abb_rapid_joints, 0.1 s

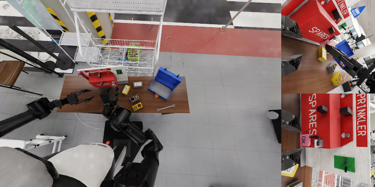R joints -4 -21 41 -125 -47 41 -56, 465 -26 159, 85 11 -51, 13 -99 0, 43. L joints -39 68 -87 -87 27 -41 -14, 416 150 149, 39 -88 -26, -87 -26 -41, 43. Camera 240 -253 854, 26 0 -97, 2 -100 0
T_ROB_R: MoveAbsJ [-3.9,-21.5,41.4,-124.7,-47.4,40.7,-55.6], vmax, fine, tool0;
T_ROB_R: g_MoveTo 43.4;
T_ROB_L: MoveAbsJ [-39.4,67.7,-86.7,-86.8,27.4,-40.9,-13.9], vmax, fine, tool0;
T_ROB_L: g_MoveTo 42.6;

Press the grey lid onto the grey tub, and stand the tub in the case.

T_ROB_R: MoveAbsJ [-0.7,-23.3,41.1,-131.4,-48.9,42.6,-59.2], vmax, fine, tool0;
T_ROB_R: g_MoveTo 44.1;
T_ROB_L: g_MoveTo 42.9;
